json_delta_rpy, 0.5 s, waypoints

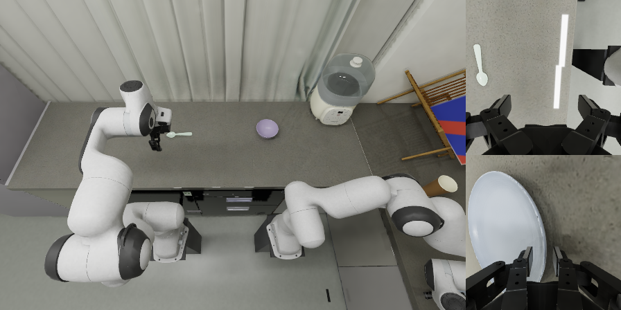R -311 -939 38, 0 -60 -80, -2 80 -60, 27. L 330 296 317, 0 0 -100, -100 -1 0, 85. Camera -186 1 1137, 47 -3 -88, -3 -100 2

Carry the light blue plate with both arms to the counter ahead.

{"right": {"position": {"x": -3.4, "y": -5.7, "z": -12.9}, "rotation": {"roll": -0.5, "pitch": -0.5, "yaw": 0.0}, "grip": 0.19}}
